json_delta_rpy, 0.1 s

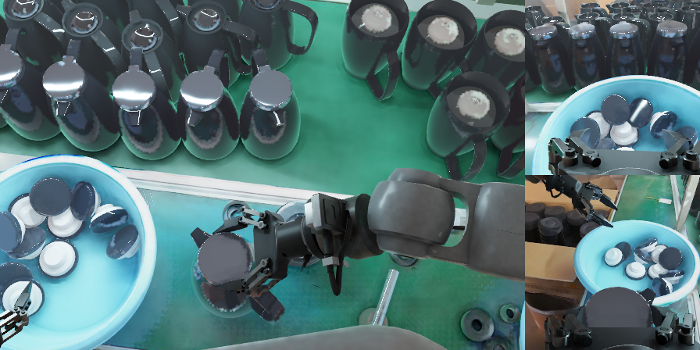R 273 3 307, 5 77 -64, 100 -8 -1, 78. L 304 350 231, 80 -18 -57, -25 -97 -4, 89. Camera 109 -38 1087, 34 -5 -94, -14 -99 0

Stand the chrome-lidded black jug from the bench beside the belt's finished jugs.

{"right": {"position": {"x": 9.4, "y": -11.1, "z": 3.5}, "rotation": {"roll": -0.2, "pitch": 0.1, "yaw": -1.9}, "grip": 0.43}}
